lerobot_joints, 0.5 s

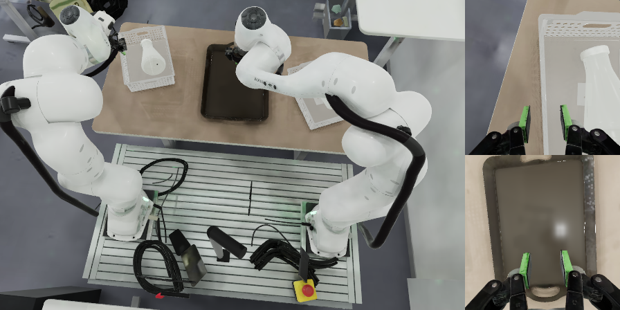R joints 13 6 30 -111 -18 132 53, 516 -5 201, 34 6 -94, 3 -100 -5, 37. L joints -7 1 19 -132 -18 153 9, 585 526 101, 37 -5 -93, 30 -94 17, 38. Camera -240 -9 1137, 37 1 -93, 8 -100 2
{"right_j1.pos": 13.3, "right_j2.pos": 5.9, "right_j3.pos": 29.6, "right_j4.pos": -110.9, "right_j5.pos": -18.3, "right_j6.pos": 131.9, "right_j7.pos": 52.8, "right_grip.pos": 45, "left_j1.pos": -6.7, "left_j2.pos": 1.1, "left_j3.pos": 19.1, "left_j4.pos": -132.4, "left_j5.pos": -17.8, "left_j6.pos": 153.1, "left_j7.pos": 8.5, "left_grip.pos": 47}

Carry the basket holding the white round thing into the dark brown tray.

{"right_j1.pos": 13.3, "right_j2.pos": 5.9, "right_j3.pos": 29.6, "right_j4.pos": -110.9, "right_j5.pos": -18.3, "right_j6.pos": 131.9, "right_j7.pos": 52.8, "right_grip.pos": 46, "left_j1.pos": -7.0, "left_j2.pos": 5.8, "left_j3.pos": 17.7, "left_j4.pos": -133.8, "left_j5.pos": -24.6, "left_j6.pos": 159.3, "left_j7.pos": 13.0, "left_grip.pos": 0}
